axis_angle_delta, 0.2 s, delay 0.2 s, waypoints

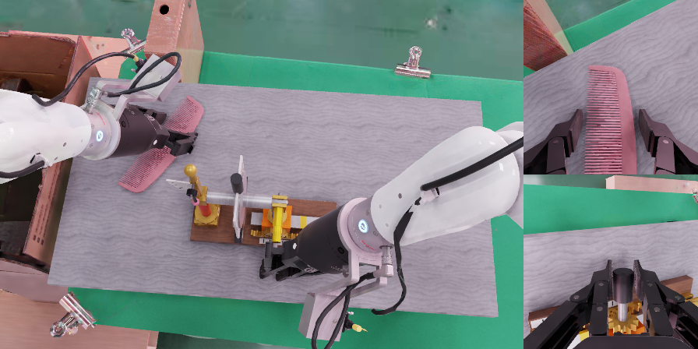R 359 -3 207, -8 41 -91, 0 91 41, 21. L 595 176 180, 44 -25 -86, -49 -87 0, 62. Camera 232 3 990, 34 3 -94, 8 -100 0

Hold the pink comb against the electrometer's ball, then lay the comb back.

right position: 0.1 -0.1 0.0; rotation: 0.98 0.14 -0.17 0.3; gripper: 1.1
left position: -0.2 -0.1 0.2; rotation: -0.41 0.76 0.51 0.6; gripper: 1.1
